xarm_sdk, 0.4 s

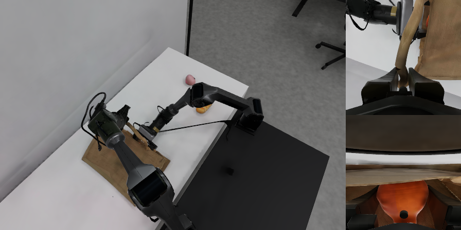R 379 137 50, 8 96 -27, -100 8 -1, 74. L 421 121 281, 25 -41 -88, 0 91 -42, 16. Camera 13 324 1021, 30 -41 -86, -81 -59 0
right.set_servo_cartesian([378.8, 136.5, 49.8, -178.0, 74.5, -92.9])
right.set_gripper_position(634)
left.set_servo_cartesian([420.5, 121.2, 280.8, -154.3, 13.3, -174.0])
left.set_gripper_position(134)

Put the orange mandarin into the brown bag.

right.set_servo_cartesian([381.7, 137.0, 49.1, -179.7, 74.4, -95.0])
right.set_gripper_position(587)
left.set_servo_cartesian([420.3, 121.3, 280.7, -154.3, 13.3, -174.0])
left.set_gripper_position(93)
